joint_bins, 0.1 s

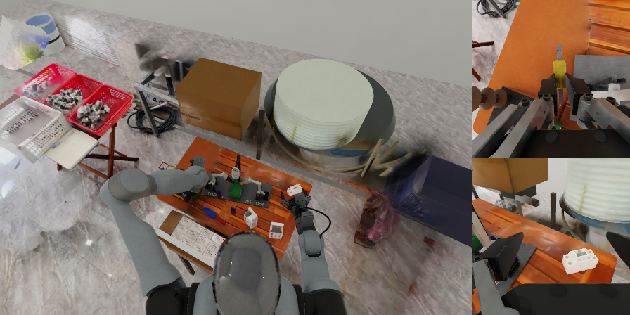R joints -76 80 33 115 7 -24 -9, 542 -217 144, 95 14 -26, 15 -99 1, 98. L joints 129 63 -62 -91 -139 7 -34, 644 239 115, 58 10 -81, -7 -98 -17, 14. Camera -110 4 1338, 57 3 -82, 3 -100 -2

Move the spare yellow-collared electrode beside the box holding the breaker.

128 128 128 128 128 128 128 255 126 127 128 123 128 126 126 0
